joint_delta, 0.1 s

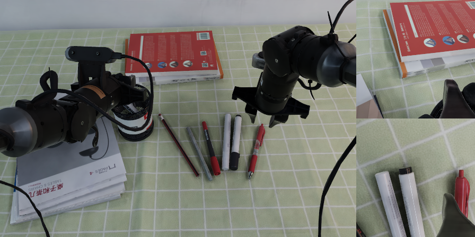R joints 25 118 -92 -6 57 44, 418 -127 53, 17 -4 -98, -34 -94 -2, 30. L joints -18 100 -54 -5 -14 -4, 461 163 130, 86 -23 -46, -22 -97 9, 26. Camera 21 32 558, 62 3 -78, 2 -100 -3

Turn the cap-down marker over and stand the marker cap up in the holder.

R500504497494509501499 L495495501494501508501
